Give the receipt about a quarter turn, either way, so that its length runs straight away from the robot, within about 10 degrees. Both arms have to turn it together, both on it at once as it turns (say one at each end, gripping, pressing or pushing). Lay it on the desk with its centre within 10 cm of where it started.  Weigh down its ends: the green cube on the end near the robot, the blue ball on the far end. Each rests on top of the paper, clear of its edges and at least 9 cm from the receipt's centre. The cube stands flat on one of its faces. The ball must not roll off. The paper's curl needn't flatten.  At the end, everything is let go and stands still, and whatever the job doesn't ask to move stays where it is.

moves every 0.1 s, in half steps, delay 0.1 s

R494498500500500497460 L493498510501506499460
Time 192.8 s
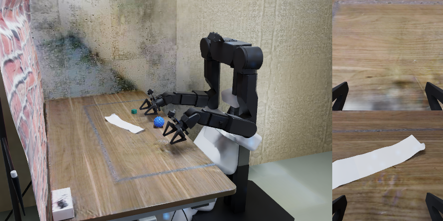C520 R462683746414540467464500593099e570677799 L500681638427562473465500594099e607678665

R487494501500500497460 L485496519500514497460
R479488501502502496460 L470492536502524496460
R466482499502502493460 L456486549500532494460
R460478499502502496460 L450486552499534493460
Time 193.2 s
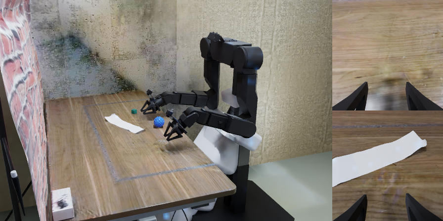C520 R460683746417545468464500593031e567677798 L496680645426565484479499598032e604677663

R460486501503502494469 L453494555499534490468
R463496507505502490490 L454496553497534491488
R459494508503502492500 L453496555497534491500
R459492511505504493500 L453498552497534491500
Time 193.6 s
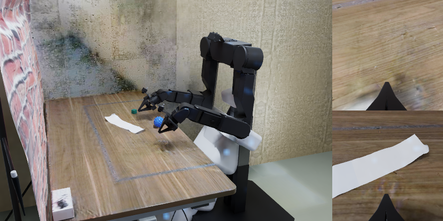C520 R454681744420550468464501593000e559677795 L487678657429570502503500600000e594675658

R459494511506504492500 L453498555497536491500
R459494511505504493500 L454502551496534490500
R457494513505502493500 L454502551496534490500
R460496513506502492500 L456504552496534490500
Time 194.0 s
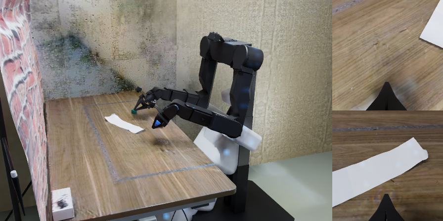C520 R448680744423556470465501594000e551677793 L479677670436574519528500596000e582671653

R458496514506504492500 L453504555496534490500
R459494511505504490500 L454504556496532490500
R459496511505504490500 L452504560495532491500
R457496513505504493500 L454502568495536491500e420454484
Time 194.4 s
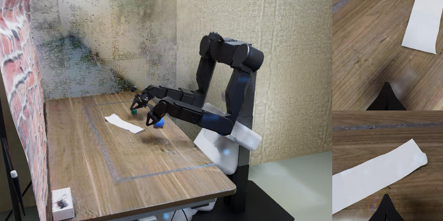C520 R442679744426562472466501594000e544675791 L470677680446578530549501587000e569665650

R459498511505502493500 L455504566496536490500e417448484
R461500511505502490500 L454506553492534491500
R460498513505504490500 L455508555493532490500
R460498510503504492500 L457508562493532490500
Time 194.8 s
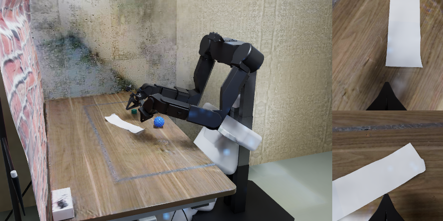C520 R436679744430567475467501594000e536673790 L462677692459583538569501572000e554656649

R464500509503502492500 L460506557495528491500
R473502512505502493500 L473508536496520493500
R477502513504502496500 L479510525497516494500e455454501
R480502511504502496500 L481512523497516494500e459456500
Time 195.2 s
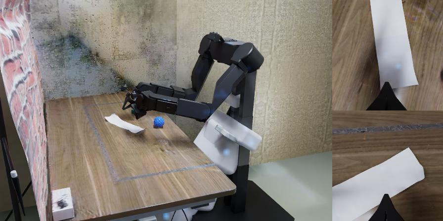C520 R432679744433570476467501594000e531671788 L456678701468584543580500559000e542647652

R480502511504502496500 L481508518493514495500
R478498509 L482502519496510496500
R483500511503502497500 L489504518497510497500
R485500511 L491504511497506500500
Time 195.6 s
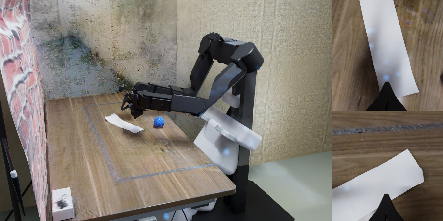C520 R430679744434572477468501595000e529670788 L454678705474586544585499552000e536641653

R485500511 L490504507496506498500
R485500511503502497500 L491504511496508498500e476468503
R485500511 L485500514496508498500
R484498512 L490500510496508498500
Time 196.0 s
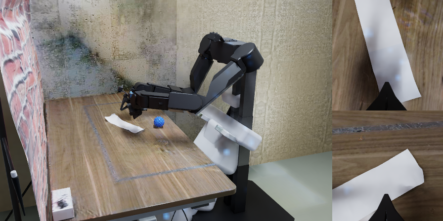C520 R429680743435573477468501595000e528669787 L452679707476587543588500548000e533638654

R488498511 L494502503
R491500514
R491498511
R491498511
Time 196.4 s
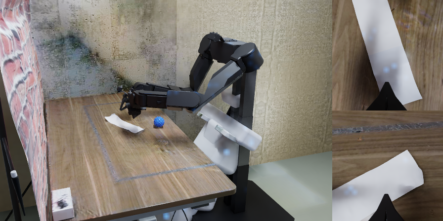C520 R429680744436573477468501595000e527669787 L452679708477587543588500547000e531635655

R491498511
R494498508
R497498503
hold
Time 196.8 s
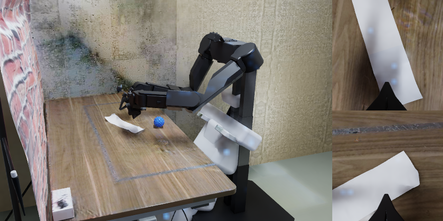C520 R428680745435573478469500595000e526668788 L451679707477587543588500547000e531635655

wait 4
R494516497 L497516506
R490532495 L494532511
R487554495 L497552514
R488560492 L495558513
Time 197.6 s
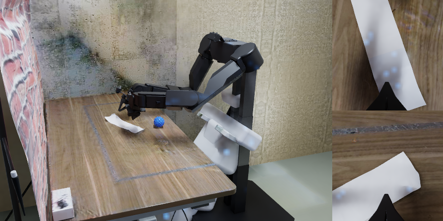C520 R425684745434572478469500595000e526668788 L450684710476586544589501546000e529634657

R490556493502500493500 L497554508
R495546491 L497544503
R496534490 L499536501
R499530490 L499530499
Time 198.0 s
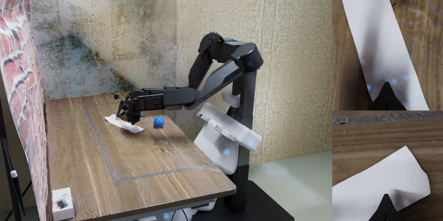C520 R423693745436574479469501595000e525667787 L449693712477587544589500546000e527632662

R500526489 L499524499
R501520486 L500520497
R501516486 L501516499
R503516486 L500518500
